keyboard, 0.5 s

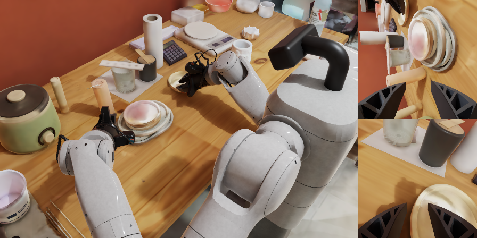R 13 773 1009, -68 59 43, 32 -29 90, 28. L -185 660 669, 2 50 87, -1 87 -50, 44. Camera 810, 0 69 73, 100 -1 0

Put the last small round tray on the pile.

R> d1 f9 w2
